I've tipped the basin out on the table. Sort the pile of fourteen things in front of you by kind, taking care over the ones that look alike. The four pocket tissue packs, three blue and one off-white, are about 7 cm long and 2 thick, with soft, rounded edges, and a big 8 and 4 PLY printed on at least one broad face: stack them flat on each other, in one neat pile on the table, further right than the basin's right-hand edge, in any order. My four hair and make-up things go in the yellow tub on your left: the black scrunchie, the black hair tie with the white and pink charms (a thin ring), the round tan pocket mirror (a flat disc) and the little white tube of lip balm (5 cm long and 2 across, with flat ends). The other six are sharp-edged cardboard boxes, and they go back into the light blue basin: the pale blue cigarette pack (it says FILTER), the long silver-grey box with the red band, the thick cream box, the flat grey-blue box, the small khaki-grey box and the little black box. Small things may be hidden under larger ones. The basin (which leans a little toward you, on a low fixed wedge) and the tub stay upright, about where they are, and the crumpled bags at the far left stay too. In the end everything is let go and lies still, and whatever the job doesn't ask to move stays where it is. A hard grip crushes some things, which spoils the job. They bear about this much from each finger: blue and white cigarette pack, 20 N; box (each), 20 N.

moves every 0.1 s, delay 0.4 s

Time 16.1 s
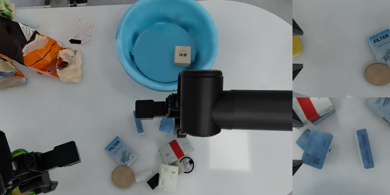C573 R526699291500600500499500600058e590611270 L437686253504600499535498406049e377606220

R492502502500472500500
R495502504501465499500
R498502504502465498495
R500503503501465498493
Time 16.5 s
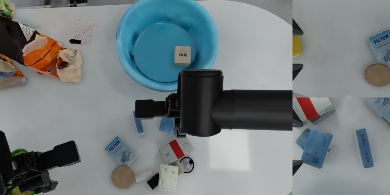C573 R525699291499600500495500600060e589609270 L437686254504600499535498406049e377606220

R499503503501465498494
R499503505501465498500
R498503505501465499500
R498506506501468499500e491493503
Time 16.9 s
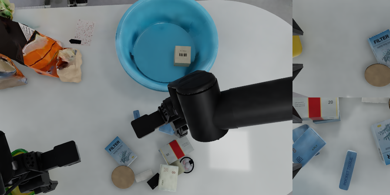C573 R521700292498600500449499586068e586596276 L437686253504600499535498406049e377606220

R498509505501471499500e491500502
R499514502500484499494
R502517501500496499494
R502511499500500499488
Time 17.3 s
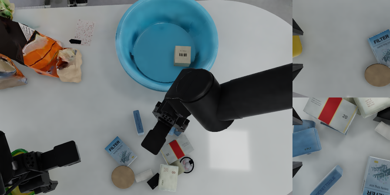C573 R519701293498600501413498549064e582588279 L437686253504600499535498406049e377606220

R501505498500500500488
R500501500500500500488e503505499
R501501500500500500488
R501501499499501500488
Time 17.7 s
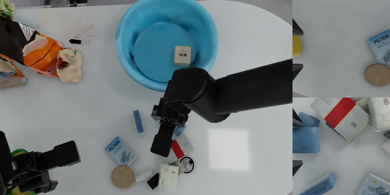C573 R518705294499600501405499531058e579590280 L437686253504600499535498406049e377606220

R501501500499501500489
R501501500500500500491
R500501500500500500493
R500500500500500500494
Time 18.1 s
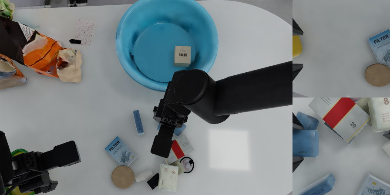C573 R518706294499600501405499531044e580591279 L437686253504600499535498406049e377606220

R500500500500500500494
R501500500500500500504
hold
hold
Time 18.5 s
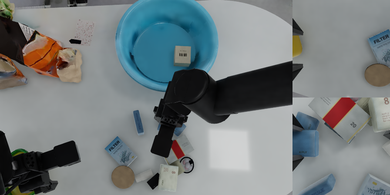C573 R518706294499600501405499531040e581590279 L437686253504600499535498406049e377606221

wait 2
R504490499 L511501503
R508479498500501500500 L522501506
R531473497501504500500 L539502516502498499500
R551472494501506500500 L553502521503497499500
R566477491501508499500 L566503523502497498500e541536564
R567480491501509499500e562482465 L575504524502497498500e548531567
R570486490501509499500e561488457 L577505524502497498510e551524564
R570490489501510500500 L569507520502498499510
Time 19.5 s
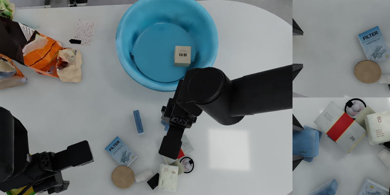C573 R527699292499600501406499534040e589585276 L447688254506600500536498407049e382611233

R569497488501509500500 L562507518502497499515
R567503490501508500500 L562507515501497498510
R547513493500506500500 L562508516502497497511e548505531
R528520498500505499500 L562508516502496498507e549502528
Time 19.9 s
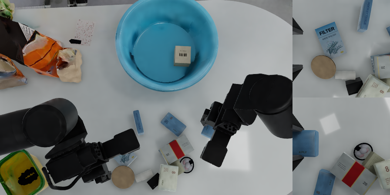C573 R554692287501600502411500545040e612578262 L475689261510599503541499409054e400622253

R511514499 L558509517502497499500
R504506499e502506497 L558511515501498499500
Re502504496 L543511512501498499500
L530511509
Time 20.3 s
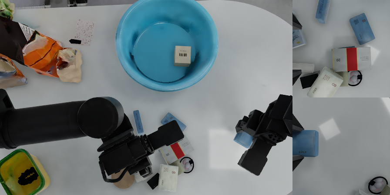C573 R576695282501600503415499553040e625577246 L502692266514599506545499411069e420628265

L512508505
L503503501
L499502500
L499502500
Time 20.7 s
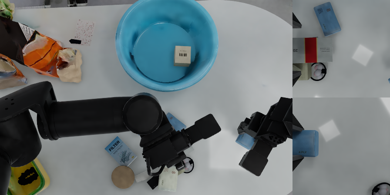C573 R578697282501600502416500554040e625579246 L522695271516598508547500412071e438630270

L499501500
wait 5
R501507499501500500506 L503511503
R501515499 L506521505500499500500
R500525498 L505524502500499500495
R500531498 L504522500500500500495
R500527498 L502512499500500500492
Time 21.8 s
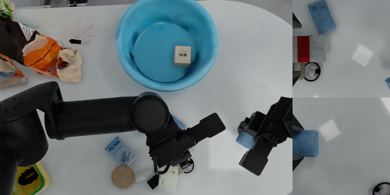C573 R578698282501600503416500554040e625580246 L525697272515598508547500412071e442631270

R500520497 L501504499499500500492
R499510499500500500518 L500500499500500500492
R500503499500500501518 L500500500500500500492
R500500499500500501513 L501500499500500500492
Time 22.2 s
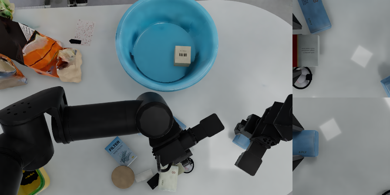C573 R578707282501600504416499554040e622584250 L527706273515598509548500412067e444632269

R500499500 L501500499500500500492
R500492500 L500500499500500500493
R500485499 L500500500500500500495
R499471499
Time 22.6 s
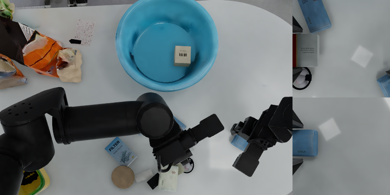C573 R578710282501600504416499554055e621586252 L527706273515598509548500412057e444633268

R499461500
R499464502 L500500500500500500507
R499472502e512494480
R499485500e507500488
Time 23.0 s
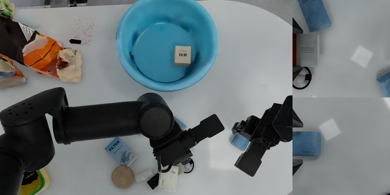C573 R578706282501600503416499554057e623584249 L527706273515598509548500412052e444633268

R498495500
R498499499
hold
hold
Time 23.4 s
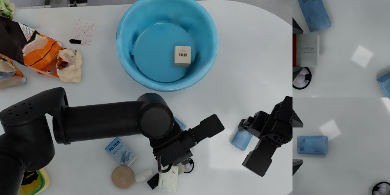C573 R579694282501600503416499554057e627579242 L527706273515598509548500412052e444633268

L499489503500501500500
L498478506500502500500
L494465527502508500500
L488460545504513501500
R498492499500499500500 L485458561506516501500
R495483497 L483461564507518502500
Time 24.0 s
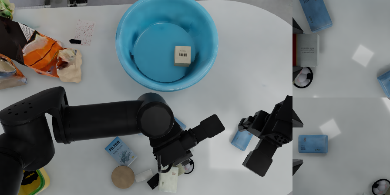C573 R578693282501600504416499554057e628579241 L526704273515599508548500412052e444631270

R476484487500495500500 L483463566507519502500e493437529
R458490477500492500500 L484465565507521501500e489423527
R446496469499488501500 L478472571508524503500e488423521
R444500466498486501500 L474475578508526504500e490432513
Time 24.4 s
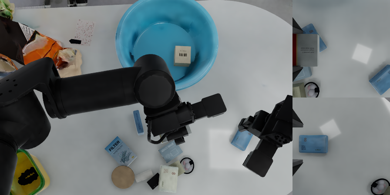C573 R578691281501600503416499554057e628579241 L522690289516598507528503404052e444618278

R443503466498485500509 L472490581508526505500e495453507
R443504466498485500509e466521539 L470504581507524505500e501477503
R443506465498485501512e461527537 L475533558505516505500
R443508464497485501508 L488554536504511503500
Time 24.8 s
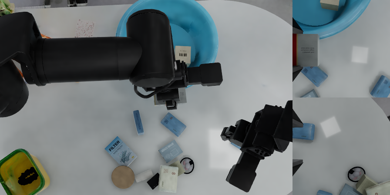C573 R561687274501600504410499544057e624579247 L520680311519598509503509400052e442598286

R446509466498487501505 L494562517501506502500
R447511468498489501500 L495558511
R461512475498492501500 L498542507e518538490
R474512484499495500500 L498530503e513530490
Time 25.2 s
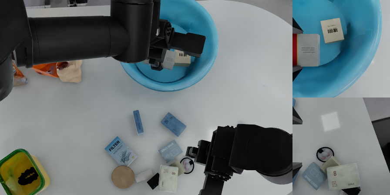C573 R539689262501600502403500525068e610586263 L513685339519597513472518406052e444591287

R489508493 L502514501
R495503497 L501504500
hold
hold
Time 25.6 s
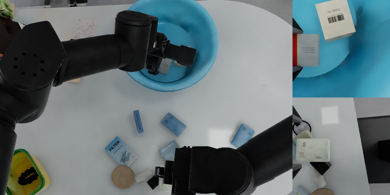C573 R521693252500600500401500512071e593596274 L512705344518598513468518407052e452605285

R498508498500499505500 L501499500500500500514
R497515497501500510500 L501499500500500500513
R501522496500501507500 L499489499500500500510
R502525496499500503500 L496479498
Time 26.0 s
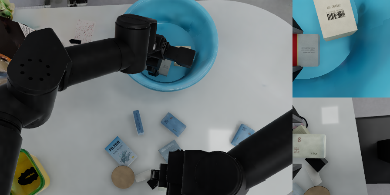C573 R519694251500600500401500511071e590598274 L512707344518598512469518406052e453608283

R500522498500500501494 L492457498
R499517499500500500494 L489442495e462470506
R499509499499500500488 L490433496e462468503
R500504499500500500488 L492434494
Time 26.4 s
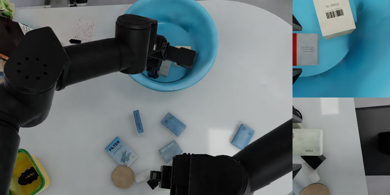C573 R517700251490599502401490511071e592601272 L512705343518598512469517406064e450606284

R500501499500500500488 L494448496
R500501498500500500488 L495462498
R500501498499499500488 L496482499
R500500498499499500489 L498492501
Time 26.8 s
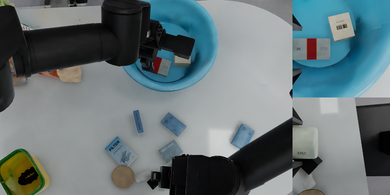C573 R517705251489599502401489511061e591604272 L507684340518598512469517406064e438596286

R500500500500500500492
R500500501500500500494
R500500500500500500495
R500500500500500500495
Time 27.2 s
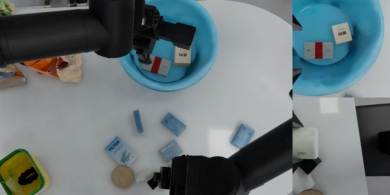C573 R517705250489599501401489510048e591604272 L506672339518598512469518407064e433588287

R500500501500500500505
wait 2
R502491502 L500503489500501500500
R505482503500501500500 L501506477499503500500
R523478513499505500500 L503512457498507501500
R540480522499508499500 L503516443497509501500
R552484531499511498500 L504519433496512501500
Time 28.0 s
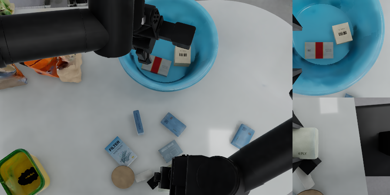C573 R517705250489599501401489510046e593603272 L505671339518598513469518407064e432588286

R554486531498513498500 L503519433496513501500
R556488534498514497500 L503519432495513502500
R556490535498515497500 L503519432495514502500e496516496
R557492536498515497500 L504519433495515502500e499518497
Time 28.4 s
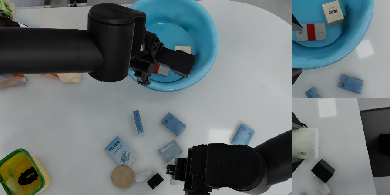C573 R529698256490600500402490518046e604594267 L506676321518598508460515410064e427589285

R557494535498515498500 L504521431495514501500
R556496534499513498500e523495467 L504521432495514501500
R554498532499511498500e517500473 L504521431495514502500
R540502524499508498500 L504521434496512502500
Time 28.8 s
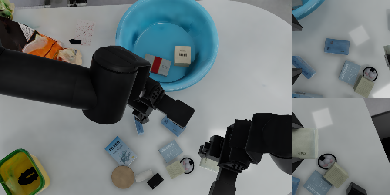C573 R551693267493600497407495536046e619584254 L506683295516599500443509418064e425593284

R528505518500506498500 L505522435496511501500
R513504508 L504520450497508501500
R505501502 L503517464498506500500
L502509483
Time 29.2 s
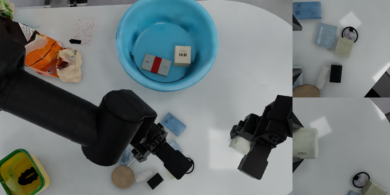C573 R572692278495600495414499551046e627581242 L506691269513599491429503429064e428599283

L500503492
hold
hold
R500508499 L503508500500499500500
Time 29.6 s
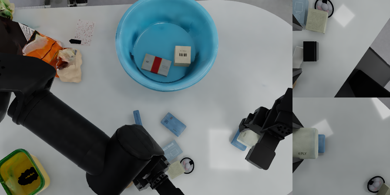C573 R578693282497600495416500554046e628581242 L507697251511599487423500437064e434606283

R500516499 L504515499
R501527499 L503521498
R501533499 L503523496
R501528498 L502520496500500500495
R501520498 L502517496499500500495
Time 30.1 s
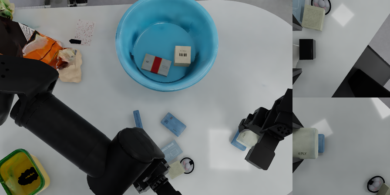C573 R577695282496600495416499554046e627582243 L508699251511599487423500437064e435608282

R501510500500499500519 L502510497499500500492
R501503500500499500519 L501504499500500500492
R500500501500500500514 L501501500500500500492e498506497
R500499501 L500500500500500500492e497506496
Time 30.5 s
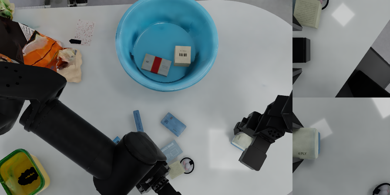C573 R577705281496600495416499555046e624586248 L508707250511598487423500436062e437612281

R500492500 L500500499500499500492
R500485501 L501500499500500500492
R499471501 L501500499500500500492
R499460501 L501500500500500500493
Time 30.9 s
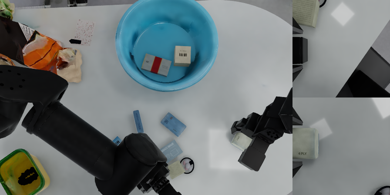C573 R578707281496600495416499554064e624586248 L509709249511598487423500436052e437614280

R499463503e514492477 L500500500500500500495
R499472503e510497481
R499486502
R498495502
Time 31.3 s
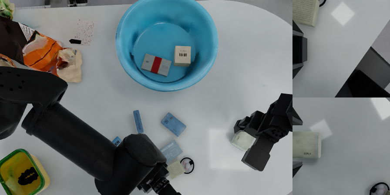C573 R578699281497600494416500554064e626584245 L509709249511598487423500436043e437615280

hold
hold
hold
L500488501500500500495
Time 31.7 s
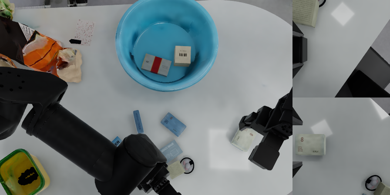C573 R578690281496600495416500554064e629582238 L509709249511598487423500436041e436615280

L500476501500500500506
L501459511501498499500
L499450520502496499500
L498454541503493498500
L496462554503490498500
L494471565504488498500
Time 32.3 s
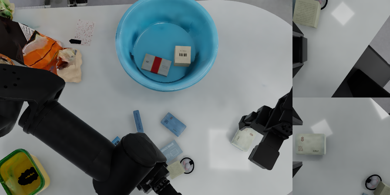C573 R578690281496600495416499554064e629582238 L508703249510598486424499436040e435612281

L494475566504487498500
L492480567503486499500
L493482568503485498500
L493486569504485498500e492497497
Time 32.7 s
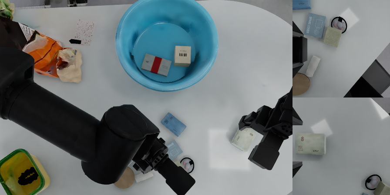C573 R578690281496600495416499554064e629582238 L507687265513599490431502428040e427602283

L492488568504485498500e497500498
R488501502500493500500 L492492566503485498500
R475503504500486500500 L492494567503484498500
R458506507501473500500 L493497567503485498500
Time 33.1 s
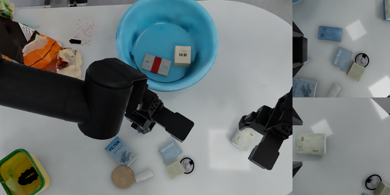C573 R578690281496600495416499554064e629582239 L505679292516599497447506416040e421596282

R448508509502463500500 L494500566503486498500
R446508509502459501500 L493507566503486499500
R450509509502459500500e453506543 L494512565503487499500
R452510509502458500500e449508539 L495524559502488499500
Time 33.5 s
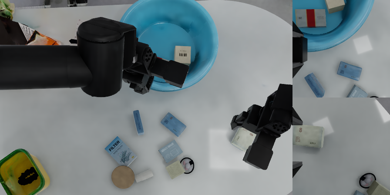C573 R570690283497600495409499541064e624581246 L502676319519598506466512407040e423596282

R449510508502458501500 L495533555502489499500e544526502
R448511509503459500500 L496543536501492499500e542530497
R445513510502460500500 L499548518500494499500
R456515507501470500500 L501539508
